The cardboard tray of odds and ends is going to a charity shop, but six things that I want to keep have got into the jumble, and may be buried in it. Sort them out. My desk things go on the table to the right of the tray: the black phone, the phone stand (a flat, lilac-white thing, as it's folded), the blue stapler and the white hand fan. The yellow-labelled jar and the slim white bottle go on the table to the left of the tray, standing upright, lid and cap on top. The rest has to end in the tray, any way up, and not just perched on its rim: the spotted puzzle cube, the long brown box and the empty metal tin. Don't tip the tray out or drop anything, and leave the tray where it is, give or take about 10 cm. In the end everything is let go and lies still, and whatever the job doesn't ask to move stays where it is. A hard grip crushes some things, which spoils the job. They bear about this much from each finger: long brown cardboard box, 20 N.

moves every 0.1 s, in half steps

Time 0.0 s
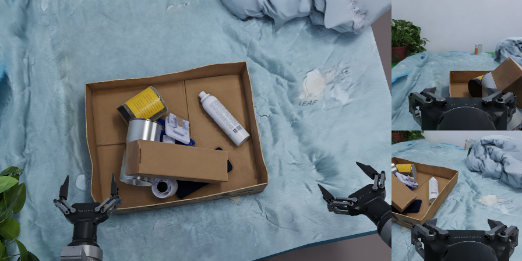C571 R579770319461557572587498549102e607732176 L440771320497527596600499503102e442747156

R467488509498498508500
R434476518494496517500
R404462527493492523500e537530554
R392456531494492525500e595488569
R387458527492490525500
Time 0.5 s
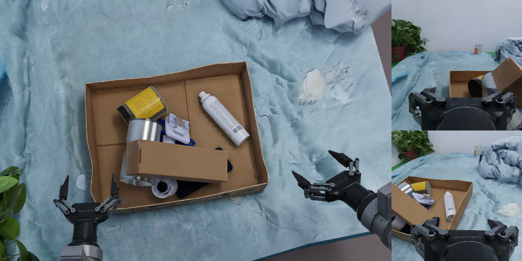C571 R560762325449553568585517551102e617735188 L440771320497527596600499503102e442747156

R388466522490488524500
R389472528487492522494
R388476534483498521494e581494646
R387490536476502515495
R390502541469506511500
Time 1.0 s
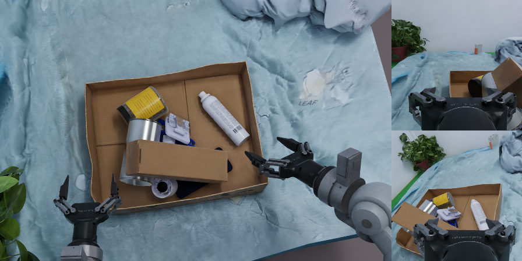C571 R532758333439554558579543544097e633736221 L440771320497527596600499503102e442747156

R392514549462514506500e470562702
R397526554455520500500e424572706
R405538556448524494500e388568704
R409544559445526491500e371546696
R416548561445526487500
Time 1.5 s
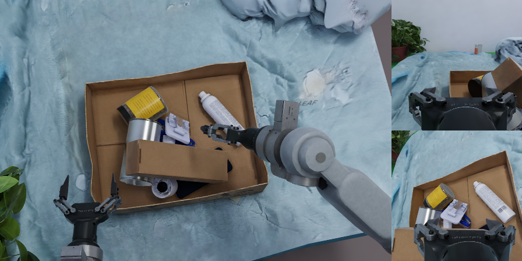C571 R510769345452578540586551503096e614749268 L440771320497527596600499503102e442747156

R427552559445526487500
R432556554447526488500e419442646
R438558554452526487500e446412639
R467552546470518487500
R479544530485510493500
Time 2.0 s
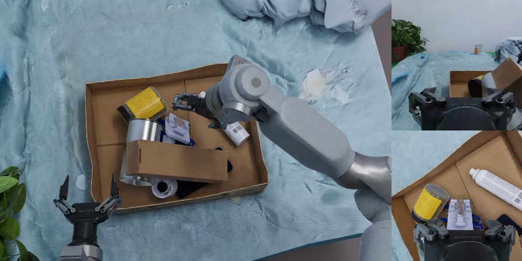C571 R495782356465593514587537468096e595740297 L440771320497527596600499503102e442747156

R485534511494504499500e499476522
R488524506e515468522
R506512508
R503504503
hold
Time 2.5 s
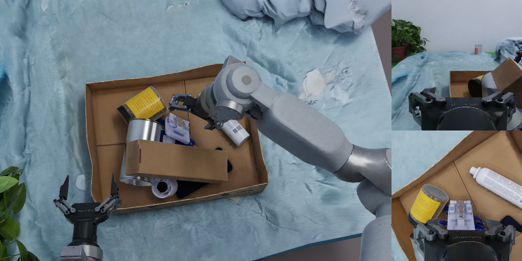C571 R494786357466593513587537467096e595736300 L440771320497527596600499503102e442747156

hold
hold
R490524506500498500487
R481550510500496500487
R478566507498498500490e488498508
R477568503e488496508
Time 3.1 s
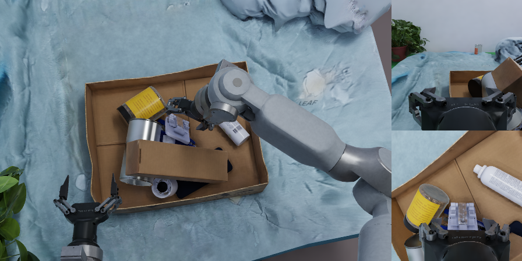C571 R490795358465593513587537468084e593737301 L440771320497527596600499503102e442747156

R487552505
R489538504
R491526502
R492522498
R496512499500500500460e500490508
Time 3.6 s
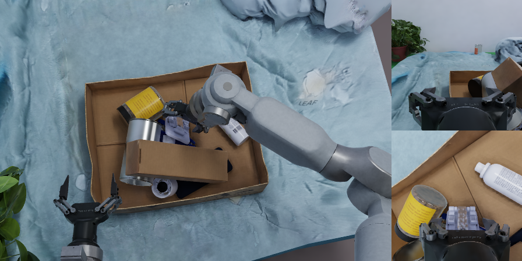C571 R487803359465593512587537468079e590737301 L440771320497527596600499503102e442747156

R498506498500500500460e505488507
R503500503500500498460
R502500502500500500460
R500498502500500500460
R498498500500500500460
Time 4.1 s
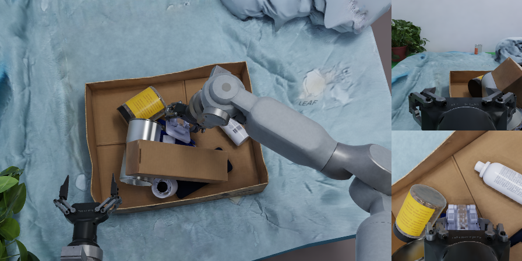C571 R487803359465593512587537468068e591736302 L440771320497527596600499503102e442747156

R498486500
R500474500
R498452502
R499438504
R499428506
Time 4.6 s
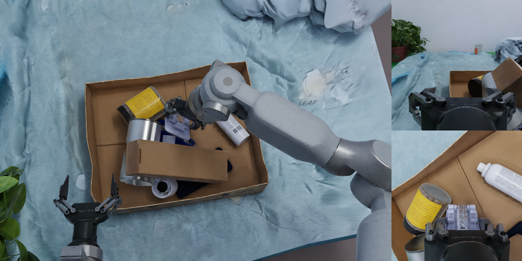C571 R487794359466593512587536467068e591733304 L440771320497527596600499503102e442747156

R499426506e509464523
R499434504e509462523
R501446504
R502474500
R500490502
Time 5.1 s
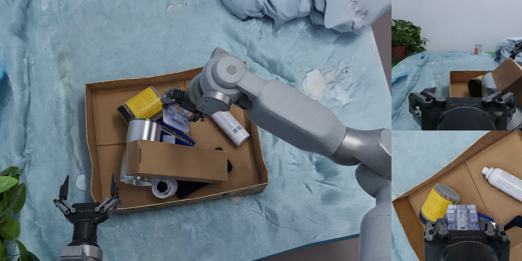C571 R487782359465593512587537468068e593727308 L440771320497527596600499503102e442747156

hold
hold
R531484515512496494490
R559470530523492489490
R587466542533490483490
R595470542535488481490e574454490
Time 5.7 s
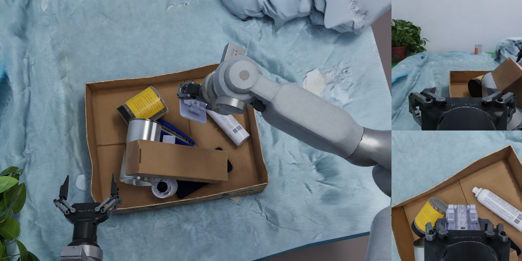C571 R500777366473592527592534479068e601723306 L440771320497527596600499503102e442747156

R603480544533488483490e582452482
R606486547533488483490
R609494545531488482490
R603498542531490482490
R606508541531490482490
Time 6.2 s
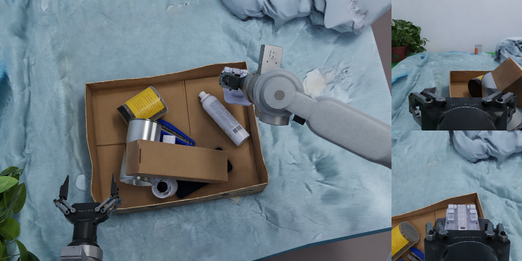C571 R527773380482584552597523497068e620715298 L440771320497527596600499503102e442747156

R604516538528490484490
R606530539526490483490
R604540538526490483490
R596564530522492485490e537514447
R588580528520494486490e525524452
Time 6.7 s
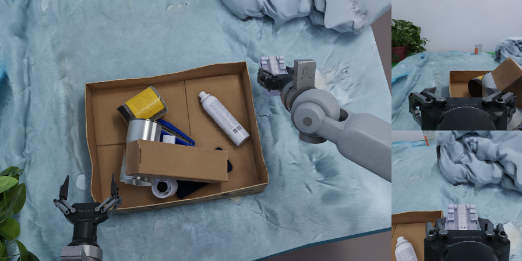C571 R551782391487570571599508511068e633713286 L440771320497527596600499503102e442747156

R571598522517496489490
R565604521514498491490
R547608509508498492490
R534602506506498493490
R514582501
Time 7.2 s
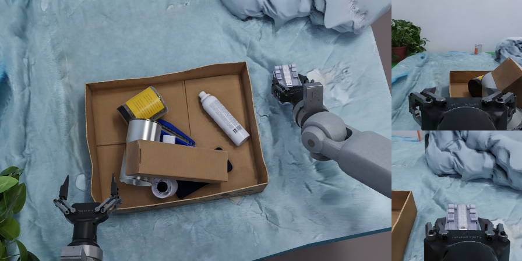C571 R562805395489562578599500514068e632720282 L440771320497527596600499503102e442747156

R509564498e485536493
R500538498e488528491
R500526498
R500512500
R500504502
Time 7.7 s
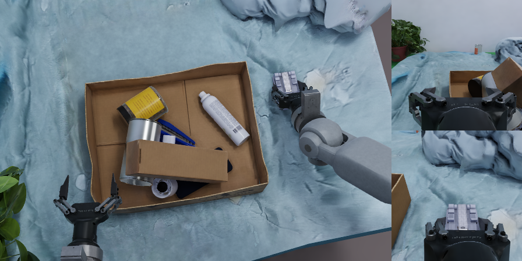C571 R563812395489562577599500514068e630724281 L440771320497527596600499503102e442747156

hold
hold
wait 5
R500500500500500500522
R500500500500500500522
R500500500500500500519
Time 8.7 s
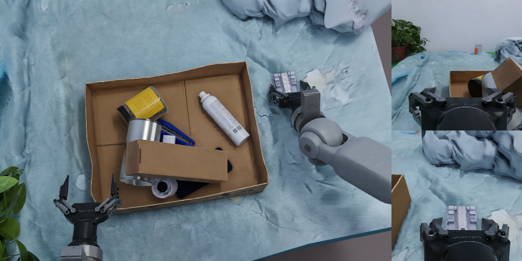C571 R563812395489562578599500514085e630724281 L440771320497527596600499503102e442747156

R500502498500500500507
hold
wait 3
R503476478
R506450456
R506426440500498500500
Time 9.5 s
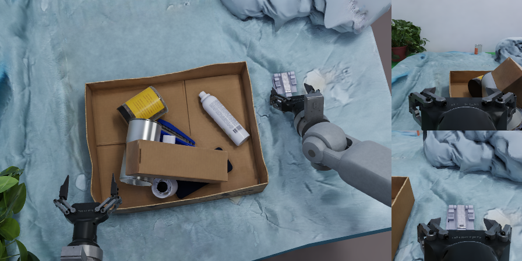C571 R564806390489562578599500514088e634720278 L440771320497527596600499503102e442747156

R502414431
R482406436500484500505
R463402444502470498505
R453400452505462497509e538446459
R448406451503460497506e532452460
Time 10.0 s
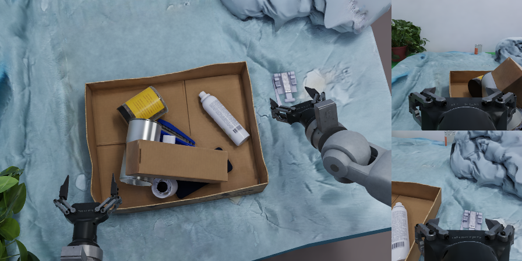C571 R556784374473562574593498535095e645706268 L440771320497527596600499503102e442747156

R437428443503456497507
R429442434505450497500
R422462429503450497500
R422478427503450495500
R419490424503450495500
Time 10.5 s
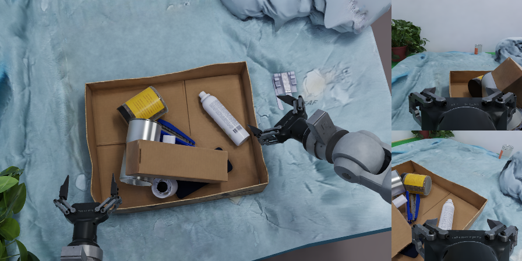C571 R536773356445561557568493573101e648700265 L440771320497527596600499503102e442747156

R421496424503452495500
R417498425503450497500
R415498425503450497500
R418498428503450497500e480538526
R417498425503450497500e474544533
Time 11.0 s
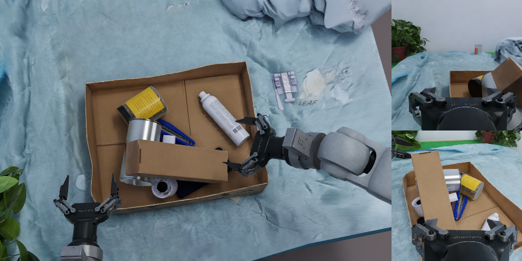C571 R515773336427563528527489596101e645705270 L440771320497527596600499503102e442747156

R422500439502456498500
R425502444503458497500
R442510468502474498500
R455514490502488500500
R476518499
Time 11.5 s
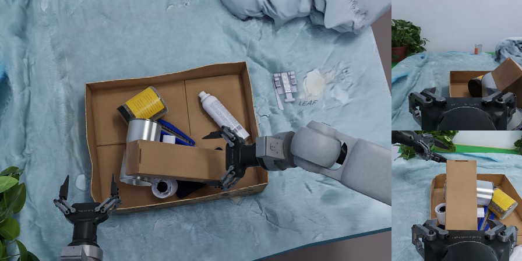C571 R500775326424564510502487599101e638713279 L440771320497527596600499503102e442747156

R481512502
R493508505
R498504502
hold
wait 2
R483518504
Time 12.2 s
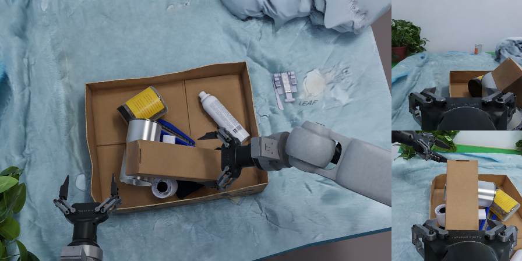C571 R498777327424564510501486599101e635715281 L440771320497527596600499503102e442747156

R463534508
R452542505
R454542506
R464532504
R475524502
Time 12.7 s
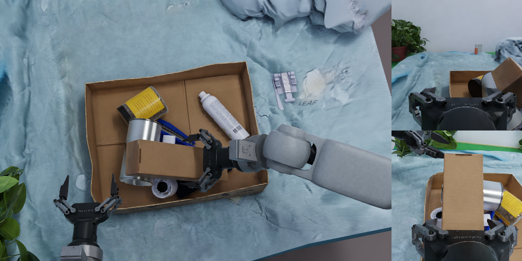C571 R488785328423564510501486599101e628722286 L440771320497527596600499503102e442747156

R483518502
R487514501
R494508501498500500494
R498504502498500500494
R500502500500500500489
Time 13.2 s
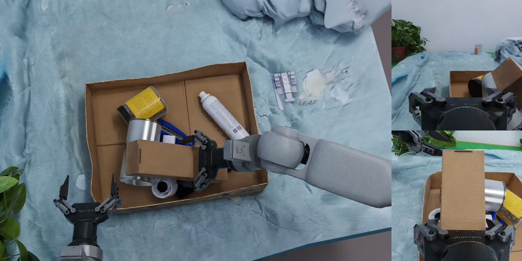C571 R486788328424564509501487599095e625724287 L440771320497527596600499503102e442747156

R500500500500500500489
R500500500500500500489
R500500500500500500489
R500500500500500500489
R500500500500500500489
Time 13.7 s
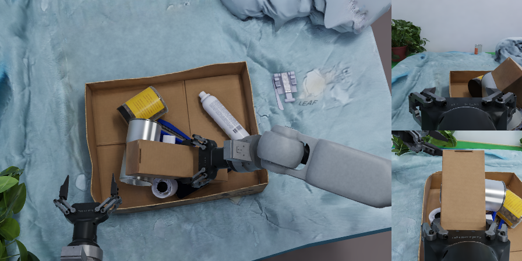C571 R486788328424564509501487599077e625724287 L440771320497527596600499503102e442747156

R500498500500500500489
R500498500500500500490
R500500500500500500492
R500500500500500500493
R500500500500500500494
R500500500500500500494
R500488500500500500504
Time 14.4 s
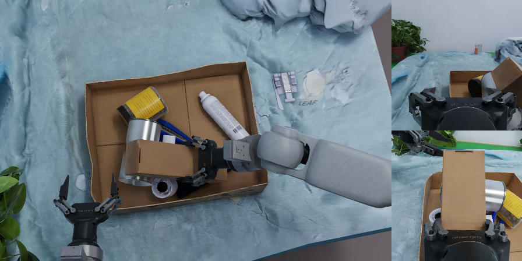C571 R486788328424564509501487599072e625724287 L440771320497527596600499503102e442747156

R500474500
R500452502
R499436504e509470512
R497426503e509466512
R500426502
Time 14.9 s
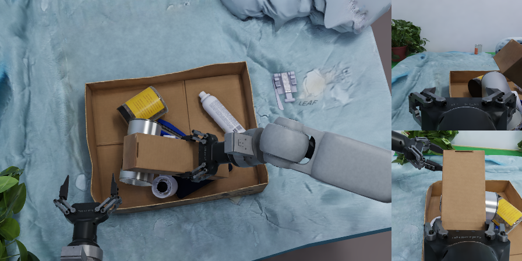C571 R486775328424564509501488599072e627719289 L440771320497527596600499503102e442747156

R500434502
R499444504
R498468502
R498486502
R500496502e501490504
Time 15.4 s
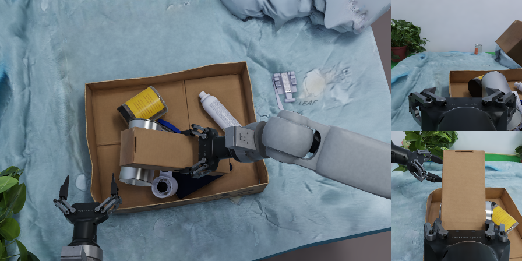C571 R486767328424564509501487599072e628716290 L440771320497527596600499503102e442746156

R500496502e501490504
hold
hold
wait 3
R536496514500514500500 L531500482497506512500
R570494526500530500500 L562500463495512521500
